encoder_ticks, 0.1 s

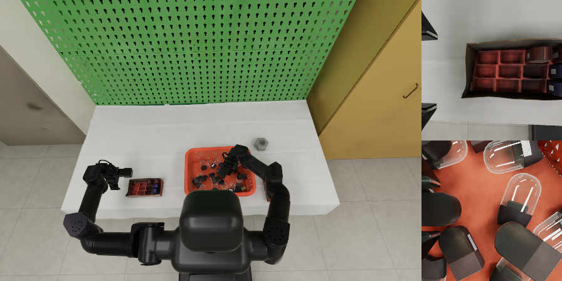R joints -67 -20 96 -56 19 -16 64, 514 -115 41, 2 -1 -100, 55 84 0, 50. L joints -10 78 -20 -80 -12 -4 -78, 379 576 154, 0 0 -100, -100 -3 0, 75. Camera -89 -21 1403, 53 3 -85, 1 -100 -2
1290,1818,3144,1413,2261,1862,2778,50,1934,2936,1821,1138,1914,1998,1160,75

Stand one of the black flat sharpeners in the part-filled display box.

1290,1819,3144,1414,2261,1861,2778,45,1934,2936,1821,1138,1914,1998,1160,73
